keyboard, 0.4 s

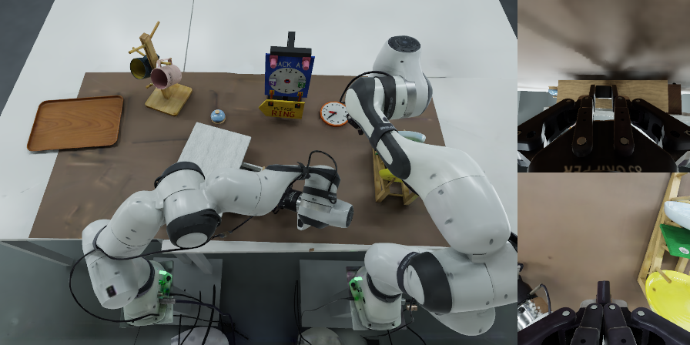R 318 849 567, 0 100 0, 99 0 11, 1. L 20 1113 468, -74 50 45, -50 3 -87, 25. Camera 1145, 0 90 44, 100 0 0

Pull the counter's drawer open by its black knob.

R> x1 L> d8 s2 x24
